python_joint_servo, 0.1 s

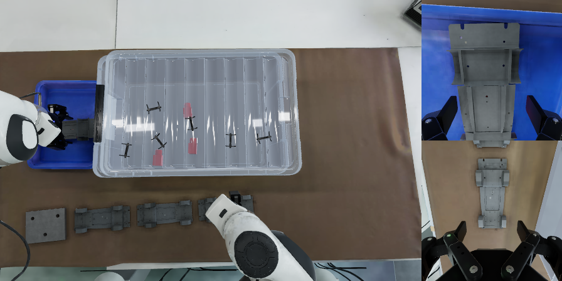R joints 33 -11 14 -136 3 126 -47, 316 -60 130, 0 0 -100, 100 6 0, 87. L joints -2 19 8 -112 -5 131 101, 603 520 40, 0 0 -100, -100 -4 0, 87. Camera 444 8 858, 14 0 -99, -1 -100 0
right.servo_j([0.569, -0.194, 0.245, -2.377, 0.044, 2.200, -0.829])
right.gripper.move(0.087)
left.servo_j([-0.028, 0.331, 0.147, -1.949, -0.083, 2.283, 1.755])
left.gripper.move(0.087)

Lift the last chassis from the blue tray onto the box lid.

right.servo_j([0.569, -0.194, 0.243, -2.377, 0.046, 2.199, -0.832])
right.gripper.move(0.088)
left.servo_j([-0.027, 0.337, 0.145, -1.934, -0.089, 2.274, 1.756])
left.gripper.move(0.088)
